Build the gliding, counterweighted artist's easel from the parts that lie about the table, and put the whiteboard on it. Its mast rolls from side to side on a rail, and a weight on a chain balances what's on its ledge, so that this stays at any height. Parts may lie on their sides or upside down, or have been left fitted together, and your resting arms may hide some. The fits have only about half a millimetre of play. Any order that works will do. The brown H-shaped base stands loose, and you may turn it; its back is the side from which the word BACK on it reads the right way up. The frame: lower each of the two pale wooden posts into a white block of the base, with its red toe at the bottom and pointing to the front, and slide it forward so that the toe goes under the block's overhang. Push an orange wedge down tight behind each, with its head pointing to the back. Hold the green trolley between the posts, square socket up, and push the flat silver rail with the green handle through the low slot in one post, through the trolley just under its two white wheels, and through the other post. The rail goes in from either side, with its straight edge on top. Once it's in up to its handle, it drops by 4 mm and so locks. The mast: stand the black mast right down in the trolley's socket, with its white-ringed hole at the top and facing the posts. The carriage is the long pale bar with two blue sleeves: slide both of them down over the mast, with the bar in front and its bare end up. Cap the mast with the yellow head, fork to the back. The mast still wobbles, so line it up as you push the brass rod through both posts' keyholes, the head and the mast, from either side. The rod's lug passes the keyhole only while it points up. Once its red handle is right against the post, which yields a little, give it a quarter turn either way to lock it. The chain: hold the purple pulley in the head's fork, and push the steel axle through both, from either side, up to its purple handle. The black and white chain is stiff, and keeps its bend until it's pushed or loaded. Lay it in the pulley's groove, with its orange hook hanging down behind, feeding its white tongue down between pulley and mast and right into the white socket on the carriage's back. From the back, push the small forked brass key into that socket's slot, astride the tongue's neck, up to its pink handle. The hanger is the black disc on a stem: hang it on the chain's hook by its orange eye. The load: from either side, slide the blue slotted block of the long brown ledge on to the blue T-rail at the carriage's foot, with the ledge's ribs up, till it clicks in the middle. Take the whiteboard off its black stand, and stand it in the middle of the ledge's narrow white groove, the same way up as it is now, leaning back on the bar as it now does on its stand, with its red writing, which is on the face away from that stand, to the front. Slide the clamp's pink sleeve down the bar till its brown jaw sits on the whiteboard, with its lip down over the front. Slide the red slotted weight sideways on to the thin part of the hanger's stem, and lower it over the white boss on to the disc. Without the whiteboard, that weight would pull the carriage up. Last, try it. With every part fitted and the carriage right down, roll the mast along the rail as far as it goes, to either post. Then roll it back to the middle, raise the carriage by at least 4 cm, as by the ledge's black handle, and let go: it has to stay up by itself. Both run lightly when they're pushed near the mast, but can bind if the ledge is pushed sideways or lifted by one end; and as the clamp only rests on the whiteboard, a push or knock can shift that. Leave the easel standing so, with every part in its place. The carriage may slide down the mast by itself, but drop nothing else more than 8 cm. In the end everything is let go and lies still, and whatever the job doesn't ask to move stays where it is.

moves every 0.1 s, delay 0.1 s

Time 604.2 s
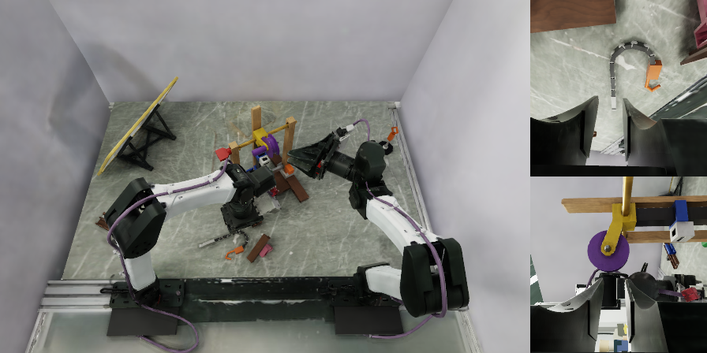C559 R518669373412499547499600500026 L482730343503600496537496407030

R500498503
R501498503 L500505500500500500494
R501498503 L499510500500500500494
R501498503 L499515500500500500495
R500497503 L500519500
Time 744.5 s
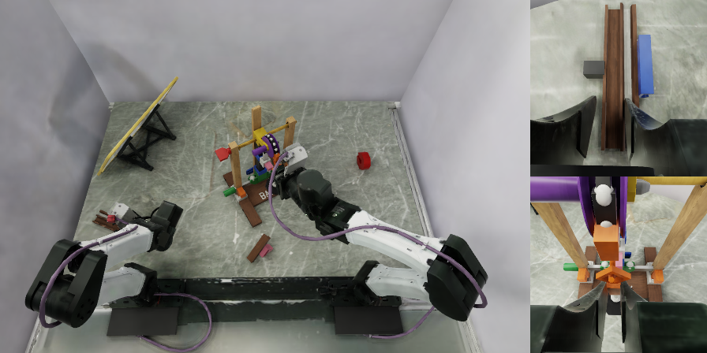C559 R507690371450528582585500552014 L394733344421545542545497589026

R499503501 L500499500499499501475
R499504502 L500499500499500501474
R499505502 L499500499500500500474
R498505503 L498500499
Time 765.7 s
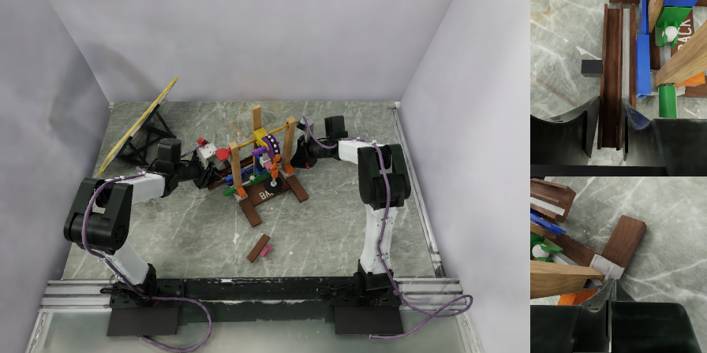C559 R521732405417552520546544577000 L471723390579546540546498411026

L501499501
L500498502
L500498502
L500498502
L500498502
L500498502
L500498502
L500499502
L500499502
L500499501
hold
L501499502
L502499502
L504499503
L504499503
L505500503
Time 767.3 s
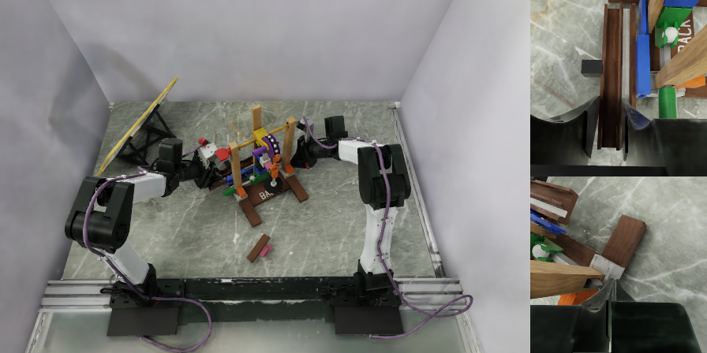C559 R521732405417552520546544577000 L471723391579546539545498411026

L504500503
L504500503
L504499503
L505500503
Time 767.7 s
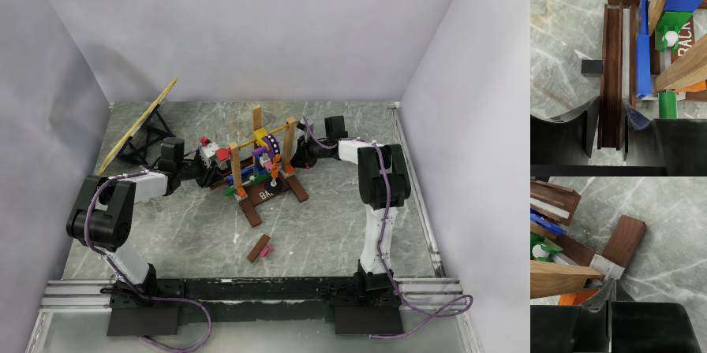C559 R521732405417552520546544577000 L472723391579546539545498411026

L505500503
L503500502
hold
hold
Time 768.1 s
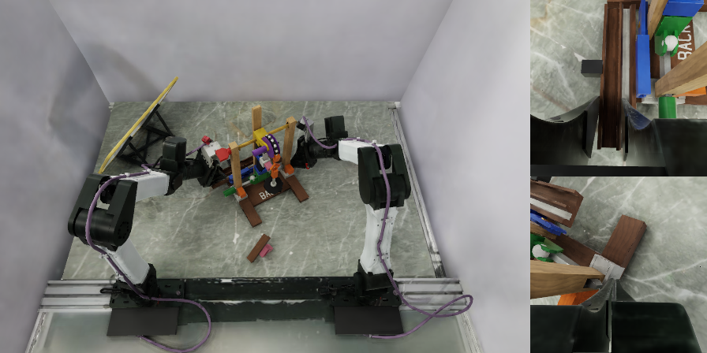C559 R521732405417552520546544577000 L473723392579546539545498411026

hold
L503500502
L505500503501501499490
L507500504
L507500504
L508500504
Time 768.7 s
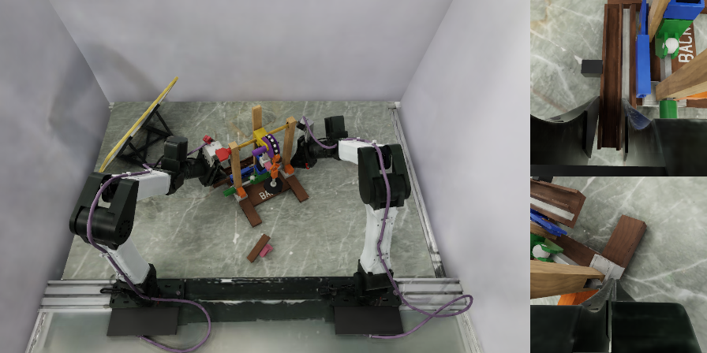C559 R521732405417552520546544577000 L475723393580546539545498411026

L509500504
L511500505
L512500506
L512500506
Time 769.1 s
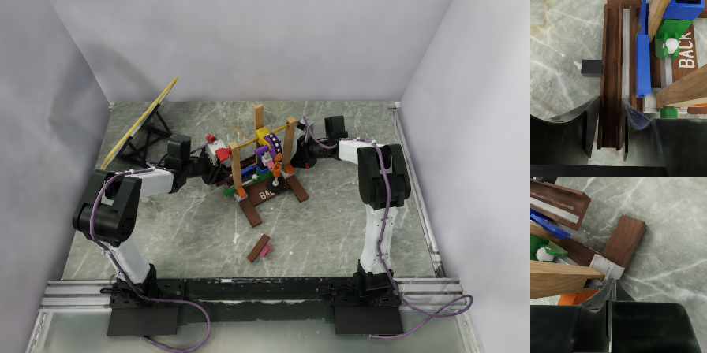C559 R521732405417552520546544577000 L477723394580545539545499410026

L512500506
L512500506
L512500506
L512500506
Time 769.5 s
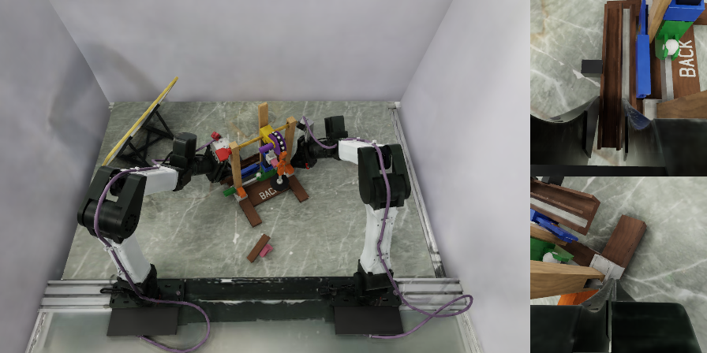C559 R521732405417552520546544577000 L481723396580545539544499410026

L512499506
L512500506
L512500506
L508500504
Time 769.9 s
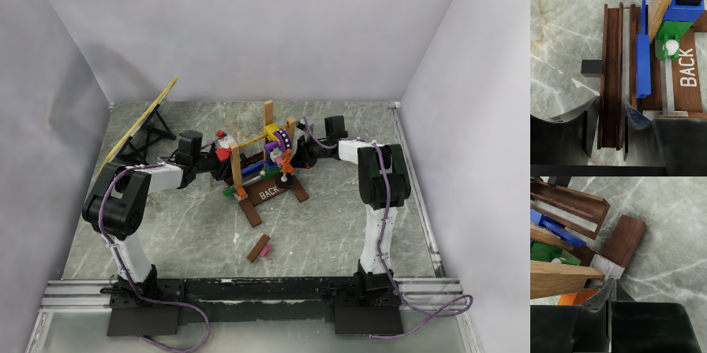C559 R521732405417552520546544577000 L484723398580545539544499410026

L507500504
L508500504
L509500505
L511499505
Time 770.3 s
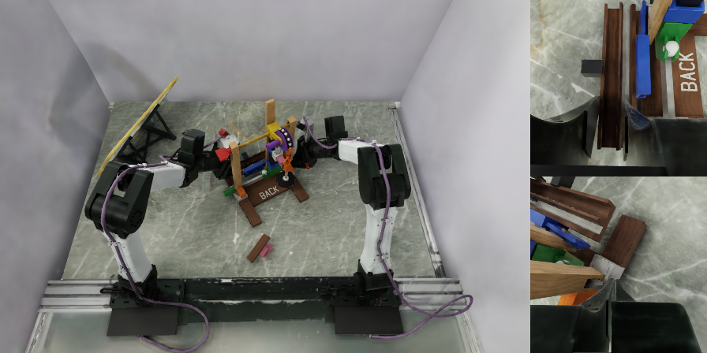C559 R521732405417552520546544577000 L486723399580545539544499410026

L511499505
L511499505
L509499504
L504499502
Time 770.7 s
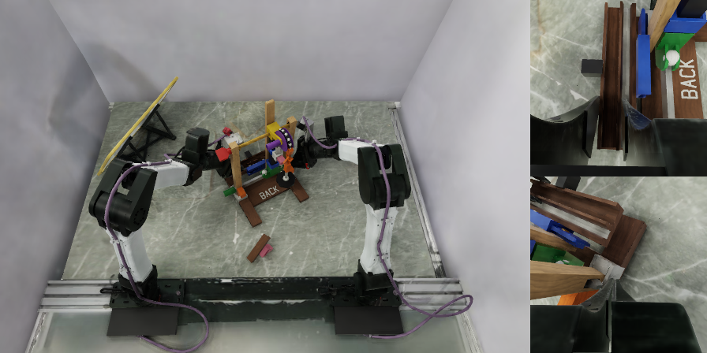C559 R521732405417552520546544577000 L489723400580546539544499410026

hold
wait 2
R499500499 L502499501501501499490
R499500498499499501500 L503498502502501498490
R498499497 L504496503503501498490
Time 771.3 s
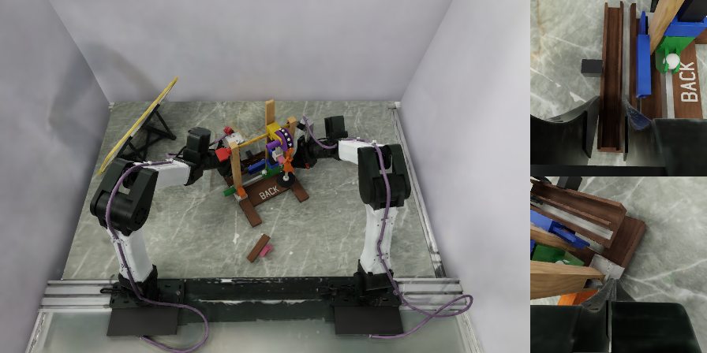C559 R521732404417553520546544577000 L489723400580545539545498410026

R497499497 L505495503504501497490
R497499497 L506493504504501497490
R498498497499499502500 L507492504504502497490
R497497498 L506491504504501497490
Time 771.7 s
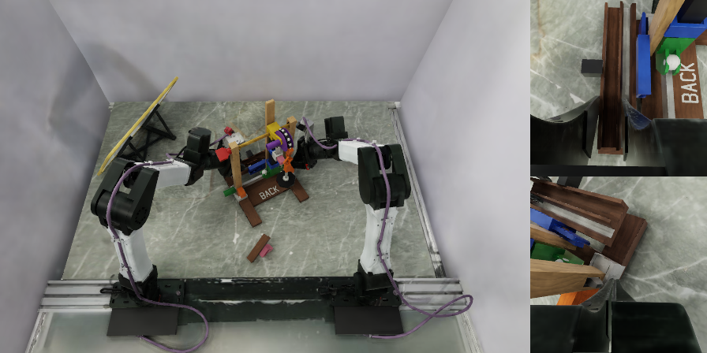C559 R522732404417553520546544577000 L489723401580545539544499410026

R497497498 L506491504504501497490
R497497498 L507491504504501497490
R497497498 L507491505504501497490
R498497498 L507491505504501497490
R498497499 L508491505504501497490
R498497499 L509491506504501498490
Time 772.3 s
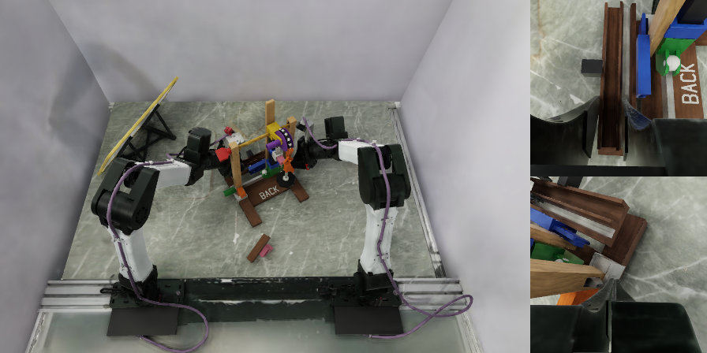C559 R522732404417553520546544577000 L489723401581545539544499410026

R499498499 L510492506503501498490
R499498500500499501500 L510493506503501498490
R499498500 L509494505502501498490
R499498500 L508494505
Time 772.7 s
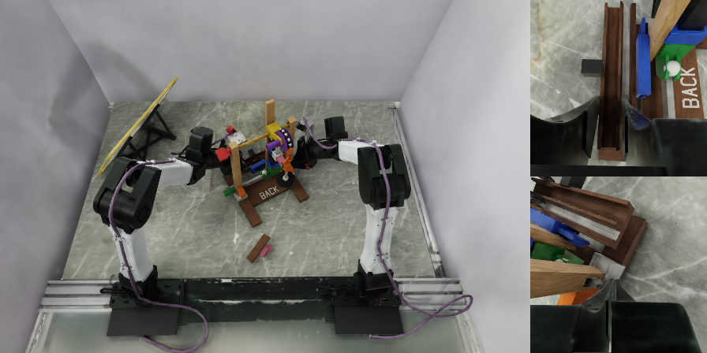C559 R522732404417553520546544577000 L491723402581544539544499410026

R500498501 L508495505
R500498501 L509495505
R500498501501500501500 L510496505502500499490
R499498501 L510496506
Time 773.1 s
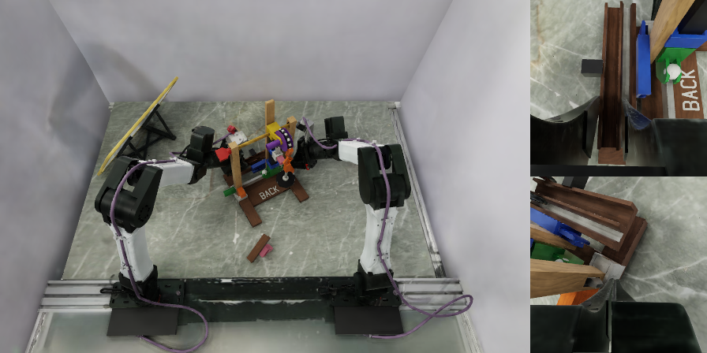C559 R522732404417553520546544577000 L492723402581544539544499410026

R500498501 L511497506
R500498501 L511497506501500500490
R500498502 L511497506
R500498502 L511497506
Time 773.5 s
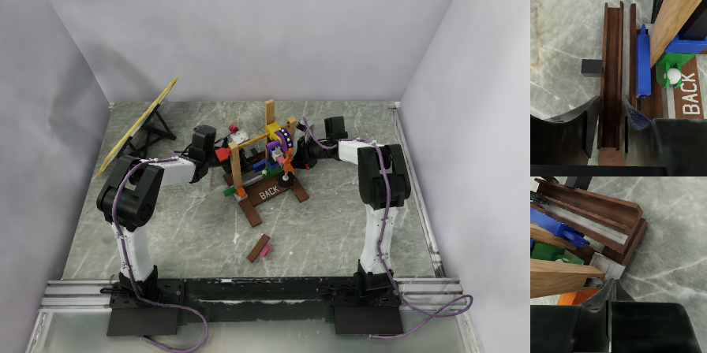C559 R522732404417553520546544577000 L494723403581544538543499410026

R500498502 L510498505
R500498502 L507498504
R500498502 L507498504
R500498502 L506498503
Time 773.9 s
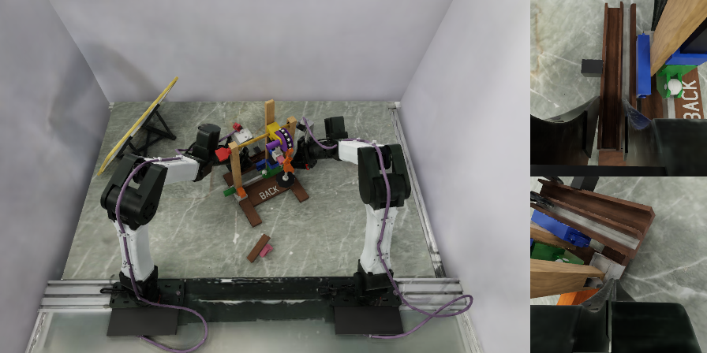C559 R522732404417553520546544577000 L496723404581544539544499410026

R500498502 L505499503
R500498502 L504499502
R500498502 L503500501
R500498502 L502500501
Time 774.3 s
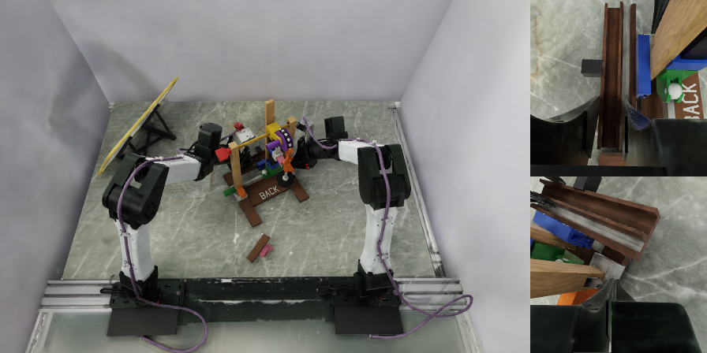C559 R522732404417553520546544577000 L497723405581544539544499410026

R500498501 L502500501
R499498502
R499499501
R500498502
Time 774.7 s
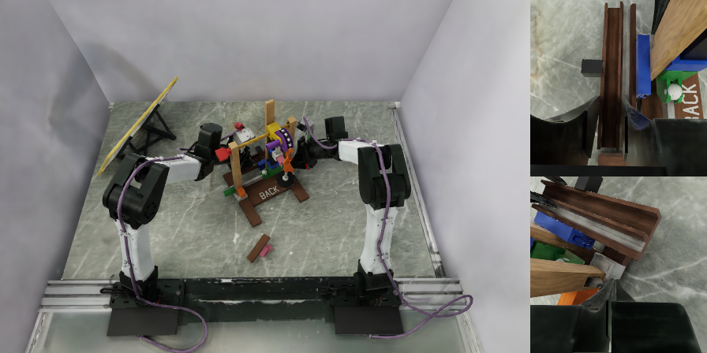C559 R522732404417552520546544577000 L497723405581544539544499410026

R499498502
R499499502
R499499502
R499499502
R500499502
R500499502
R500499502
R499499502
R500499502
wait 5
L499499500
L498498499499500500490
L496500498
L493502496
L491503494
L488504493
L486504491
L483505489
L482505487497500502490
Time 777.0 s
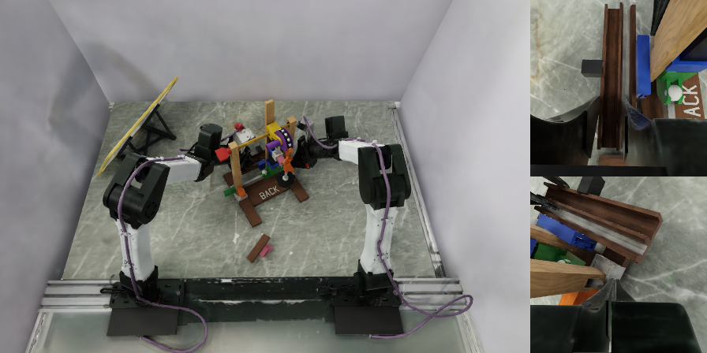C559 R521731404417552520546544577000 L497723405582542539543500410026

L479506485496500502490
L481506486496500502490
L479506485496500502490
L479506485496501502490
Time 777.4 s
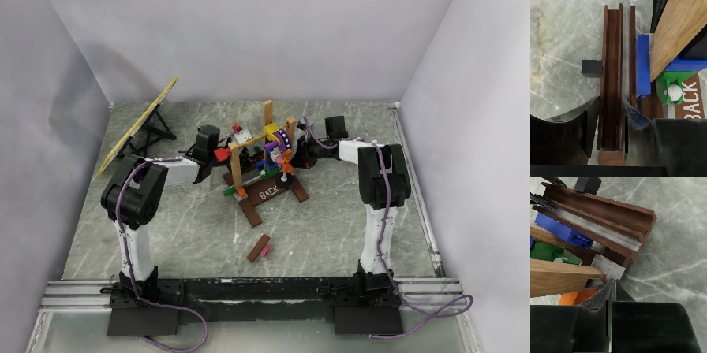C559 R521731404417552520546544577000 L495723404582542540544500410026

L480506486496501503490
L480506485496501503490
L479506485496501503490
L479506485496500503490
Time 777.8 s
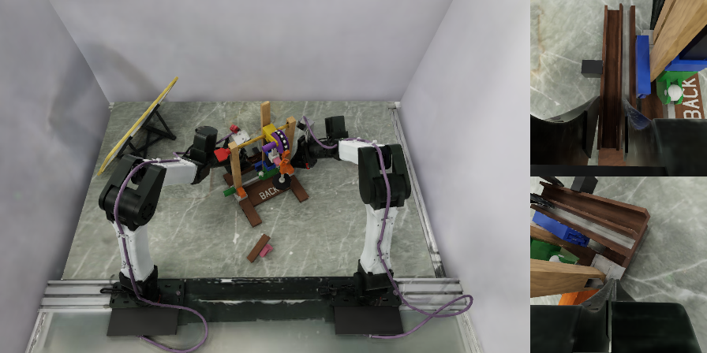C559 R521731404417552520546544577000 L494723403582542540544500410026

L481507486496500503490
L484506487497500503490
L485506488497501503490
L485506488497501503490
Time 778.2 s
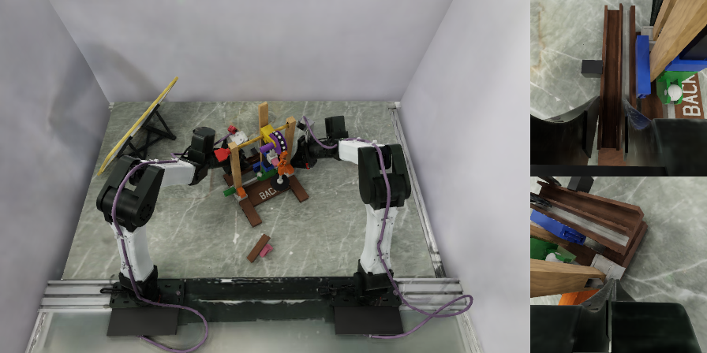C559 R521731404417552520546544577000 L493723403582541540544500410026

L485506488496501503490
L485506488496500503490
L485506488496500503490
L485506488496500503490
L485506488496500503490
L485506488496500503490
L487506489496501503490
L492506492497501502490
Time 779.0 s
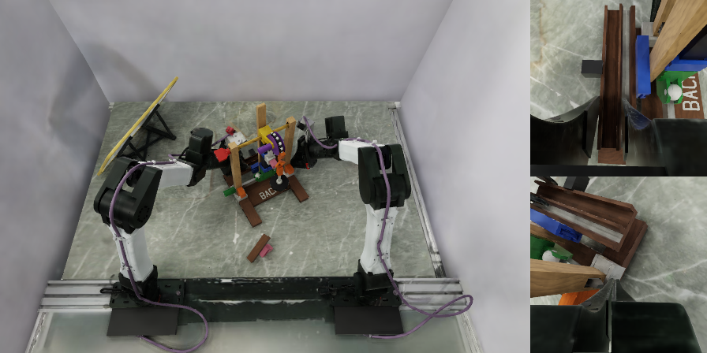C559 R521731404417552520546544577000 L490723401581543540544500410026

L496506494497501501490
L498506496
L499506496
L499506496
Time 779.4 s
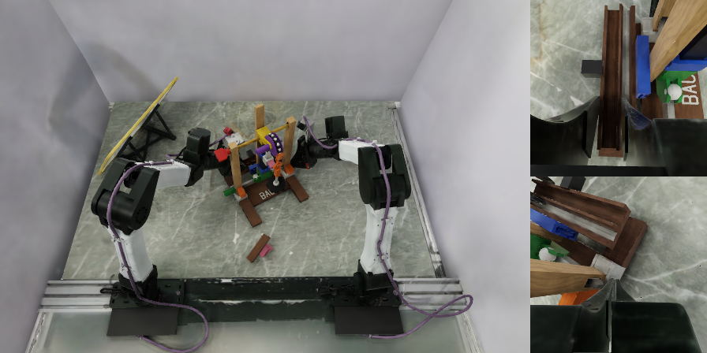C559 R521731404417552520546544577000 L489723401581543539544500410026

L499506496
L499506496
L499506496
L499506496
L499506496
L499506496
L499506496
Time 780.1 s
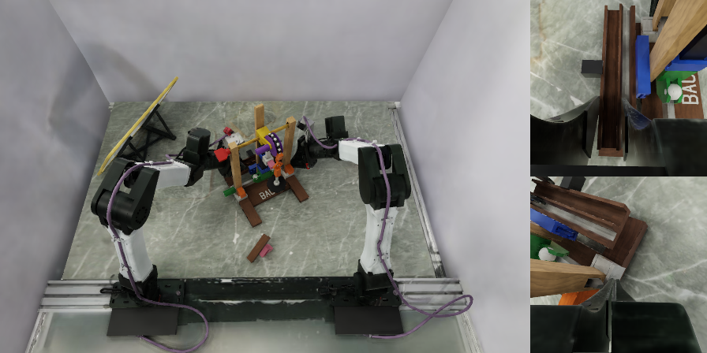C559 R521731404417552520546544577000 L489723401581543539544499410026

L499505496
L500505496
L500505496
L500505497
L500505497
L500505497
L500505497
L500505497
L500505497
L500505497
L500504497
L500504497
L500504497
L500504497
L500504497
L500504497
L500504497
L500504497
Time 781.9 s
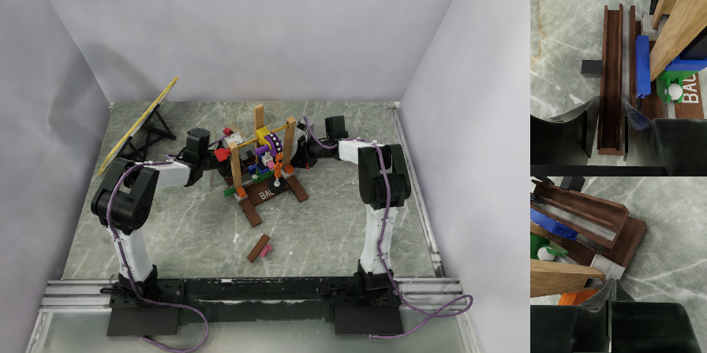C559 R521732404417552520546544577000 L489723401581543539544499410026

L500504498
L500504498
L501497501501501500490
L503491504503501498490
L503491504503501498490
L503491504503501498490
L503491504503501498514
L503491504503501498507
L503491504503501498506
L503491504503500498500
L503491505503500498500
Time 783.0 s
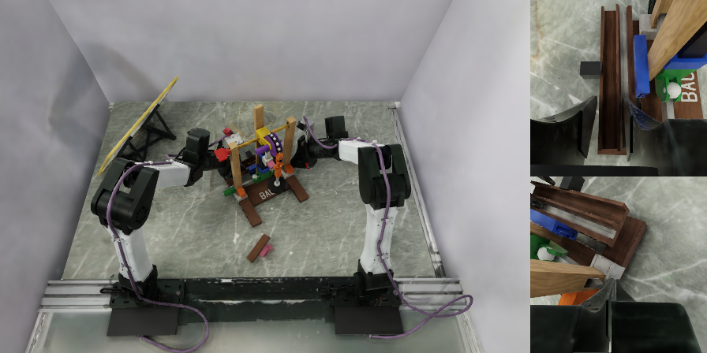C559 R521732404417552520546544577000 L489723400582543538543499410033

L502492506503500498500
L502492506503500498500
L503492505503500499500
L503492506503499499500
L503492506503499499500
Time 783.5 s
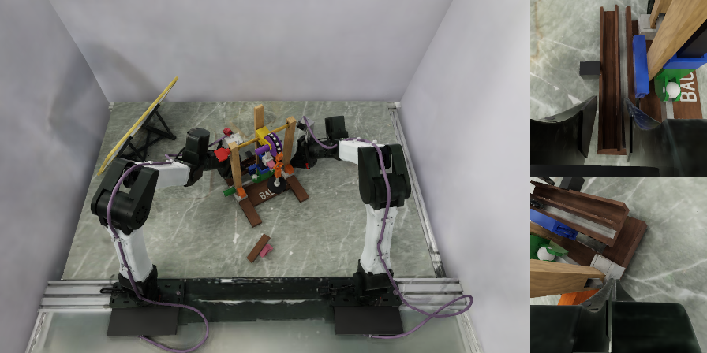C559 R522732404417552520546544577000 L489723400582543538542498409033

L502492506503499499500
L501492507503499499500
L501492507503499499500
L502492506503499499500
L502492506503499499500
L502492506503499499500
L501492506503499499500
L502492506503499499500
L502492506503499499500
L502492506503499499500
L501492507503499499500
L501492507503499499500
L502492506503499499500
L502492506503499499500
L502492506503499499500
L501492506503499499500
L502492506503499499500
L502492506503499499500
L502492506503499499500
L501492506503499499500
L501492507503499499500
L501492506503499499500
R504498500 L498483505502500499500
R509497501 L495474504500500500500
R513495501 L484465504
R514494500500500499500 L474458505
R511495497 L472462503
R509494492499500500500 L471466505503499501509
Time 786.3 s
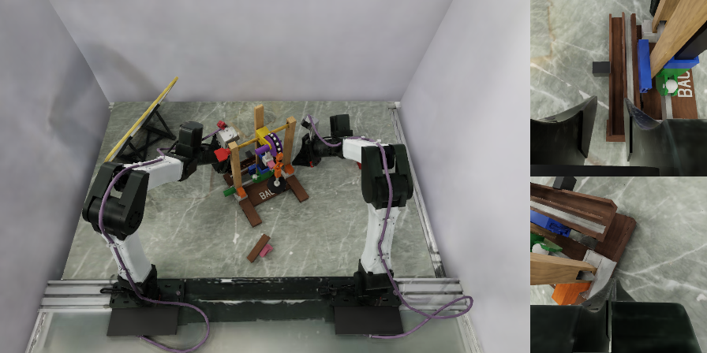C559 R526731406418553522548543576000 L482714402581543539544499410033

R509492490500501500500 L473468505505497503509
R510490488500502501500 L472466508506496505507
R508490487 L480471507506497504500
R509486487501503501500 L477469511508494506500
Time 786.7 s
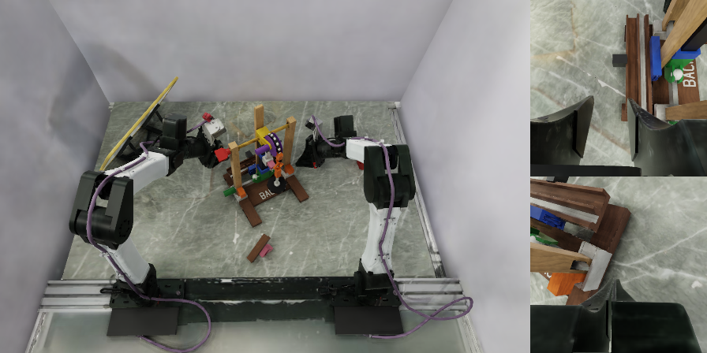C559 R530732405419553523550545574000 L473705403579543544547504412041

R509482487503504501500 L474470513509491507500
R511482486503505501500 L470469514510488509500
R513481487503506501500 L465462516512486510500
R514482489503506500500 L463458517513485510500
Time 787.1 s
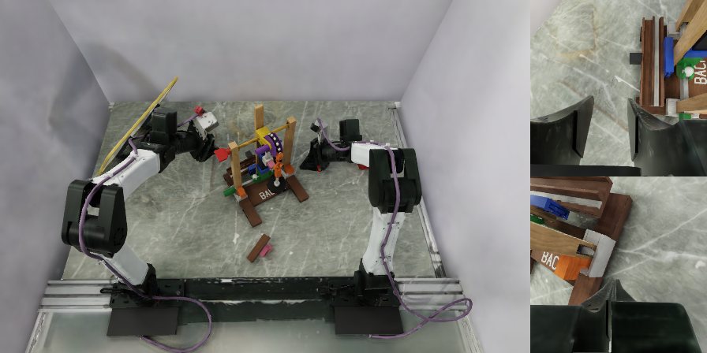C559 R533730402419553526553545572000 L467699405573545552552512416041

R514484489502506500500 L464461515512486510500
R512486489502506500500 L463462514512485511500
R510487490502505500500 L462463511512484511500
R508488490502505500500 L463465509511485511500
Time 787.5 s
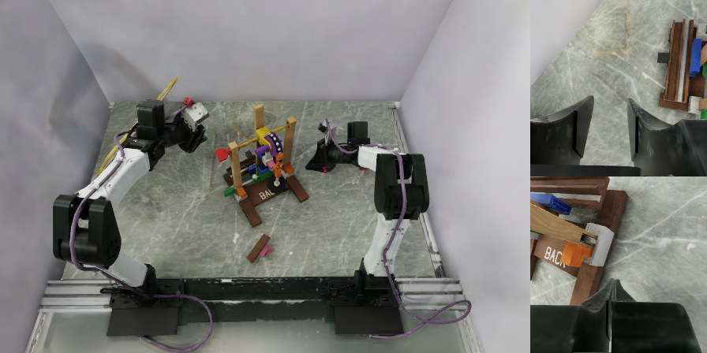C559 R537728399421553531557544569000 L458689408562545564560526424041

R505489493502503500500 L460462507511484511500
R503491495 L459460507511483511500
R501492496 L459462505511484511500
R500493496 L458462502511483511500
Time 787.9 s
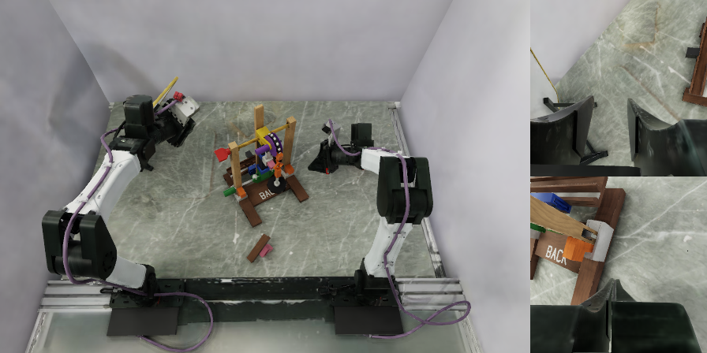C559 R538727399422553533558544568000 L448679409549543576566538435041

R500493495 L456463500510483511500
R500493496 L457463499510483511500
R500493496 L457469500509484510500
R500493495 L459475500508485509500
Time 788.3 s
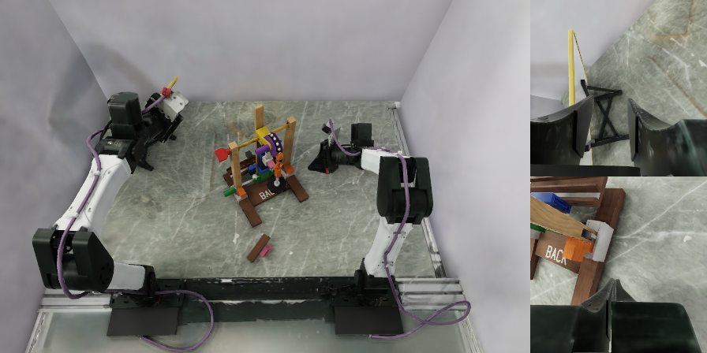C559 R538727399422553533558544568000 L437671408535541585569550448041

R500493495 L463482501507487508500
R500493495 L468486501506489507500
R500493495 L477489501505492505500
R500493495 L482495502504494503500
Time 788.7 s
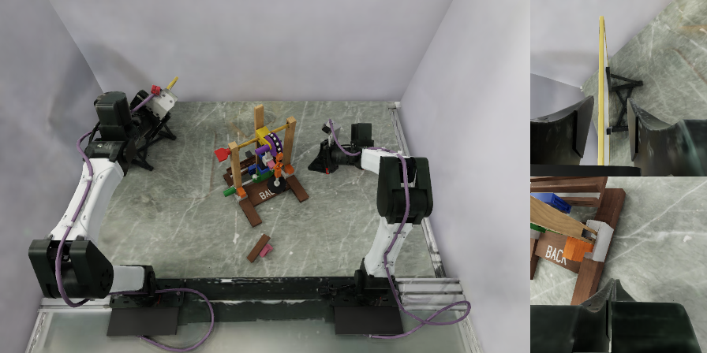C559 R538727399422553533558544568000 L428668408525539589570556456041

R500493497 L486500504503495502500
R500495499 L487504505502496502500
L489506506503496501500
L489505507503497501500
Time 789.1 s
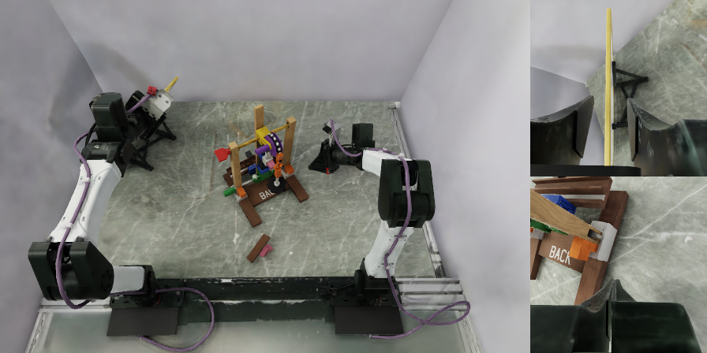C559 R538724398422552534559543569000 L425669407522539589570557457041

L490506508503497501500
R500502499 L491503508504498501500
L494502508504499500500
L497502507503499500500
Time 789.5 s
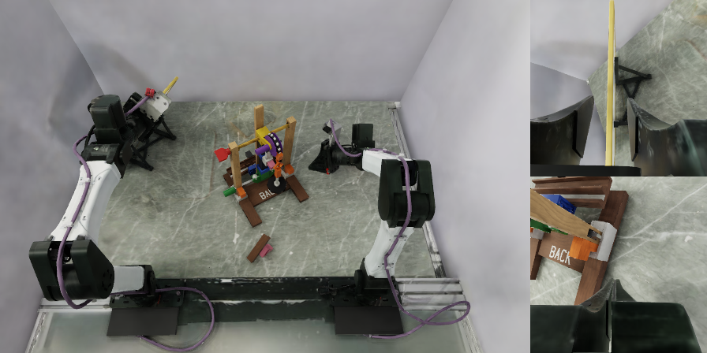C559 R538725398422552534559543569000 L423670408521539590570558458041

L498500507
L498499507
L498500506
L498500506
L498500506
L498500506
L498500506
L498500506
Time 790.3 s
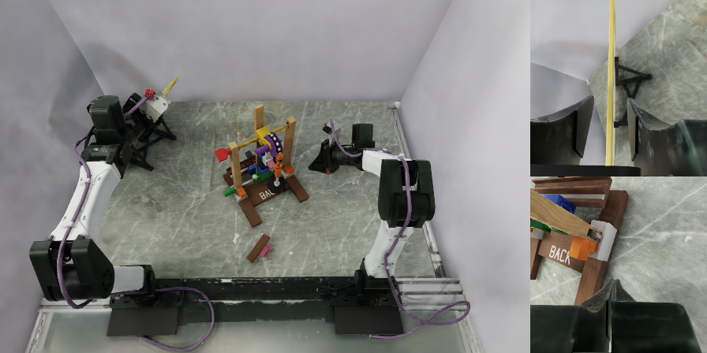C559 R538725398422552534559543569000 L423670408521538590571558459041

L498501506
L498502505
L498503503
L498503502
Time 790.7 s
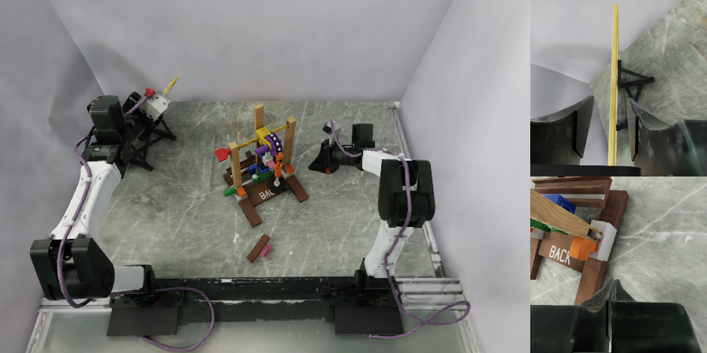C559 R538725398422552534559543569000 L423669409521536591570559460041

L498503502
L498503501
L498503501
L498504501
L498504501
L499504501
L498503501
L498504501
L499504501
L498504501
L498504501
L499503501
L498503501
L498504501
L498504501
L498503501
L498503501
L499503501
L498503501
L498503501
L498504501
L498503501
L498504501
L498504501
L499503501
L498503501
L498504501
L499504501
L499504501
L498504501
L498503501
L498503501
L498504501
L499504501
L498504501
L498503501
L498504501
L498504501
L499504501
L498504501
L498504501
L495508502499499501488
L493513503499499501488
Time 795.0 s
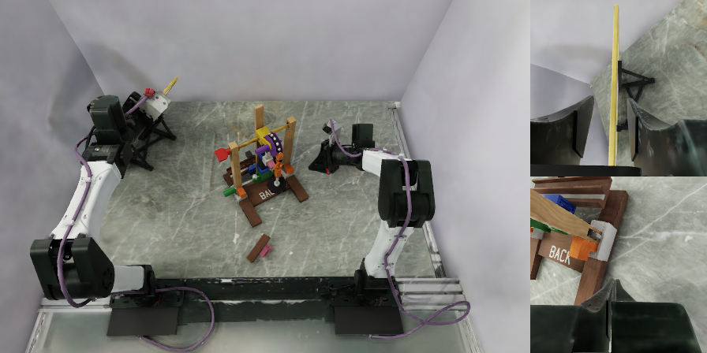C559 R538725398422552534559543569000 L423669409521536591570559461039

L490518504498498501491
L490519505
L493514505
L494510505
